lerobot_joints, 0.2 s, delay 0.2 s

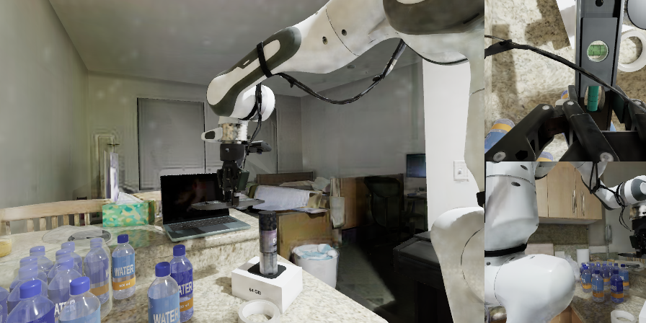R joints 26 -6 -32 -112 0 109 -85, 539 -58 278, 3 4 -100, -98 18 -2, 38. Camera 34 399 386, 71 -71 1, -71 -71 -3
{"j1.pos": 25.7, "j2.pos": -5.7, "j3.pos": -31.9, "j4.pos": -112.2, "j5.pos": 0.3, "j6.pos": 109.0, "j7.pos": -85.1, "grip.pos": 44}

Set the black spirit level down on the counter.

{"j1.pos": 25.0, "j2.pos": 19.2, "j3.pos": -29.2, "j4.pos": -98.7, "j5.pos": 11.2, "j6.pos": 115.4, "j7.pos": -85.7, "grip.pos": 31}
